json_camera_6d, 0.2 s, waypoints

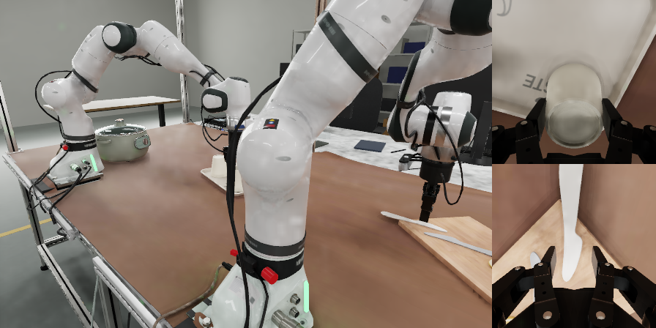R 531 150 867, -1 95 32, 58 -26 77, 48. L -28 36 1129, 0 95 32, 79 20 -59, 61. Camera 469, 0 -95 -33
{"right": {"position": [0.531, 0.150, 0.867], "rotation": [-0.812, -0.198, 0.550, 0.584, -0.257, 0.770], "gripper": 0.048}, "left": {"position": [-0.028, 0.036, 1.129], "rotation": [0.619, -0.250, 0.744, 0.785, 0.199, -0.587], "gripper": 0.061}}

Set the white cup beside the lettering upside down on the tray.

{"right": {"position": [0.533, 0.149, 0.866], "rotation": [-0.811, -0.196, 0.551, 0.584, -0.257, 0.769], "gripper": 0.048}, "left": {"position": [-0.029, 0.036, 1.129], "rotation": [0.620, -0.248, 0.745, 0.785, 0.198, -0.587], "gripper": 0.021}}
